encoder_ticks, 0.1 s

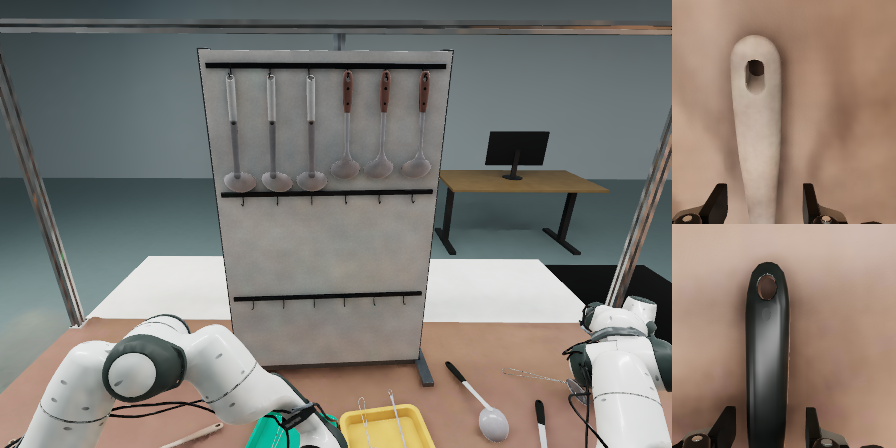R joints -18 65 -31 -60 29 112 -30, 605 -962 21, -9 3 -100, -29 -96 0, 48. L joints -42 34 -42 -125 35 120 -9, 74 93 22, 8 40 -91, -98 19 0, 51. Camera -394 -2 1057, 92 1 -38, 2 -100 0
1843,2788,1694,1366,2381,3324,1709,48,1567,2436,1572,631,2444,3417,1949,51

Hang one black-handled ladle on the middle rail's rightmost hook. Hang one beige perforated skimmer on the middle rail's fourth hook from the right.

1844,2786,1695,1362,2379,3324,1709,48,1567,2436,1572,631,2444,3417,1949,52
